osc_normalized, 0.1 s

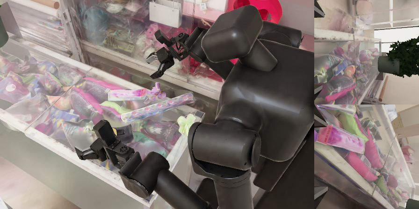R 470 -199 88, 60 55 -58, 67 -74 0, 98. L 465 227 101, 96 -13 -26, -14 -99 0, 107. Camera -37 596 914, 33 -58 -75, -87 -50 0

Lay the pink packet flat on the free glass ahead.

[0.000, 0.046, 0.007, 0.003, 0.001, -0.003, -0.74, 0.000, 0.000, 0.000, 0.000, 0.000, 0.000, -1.00]
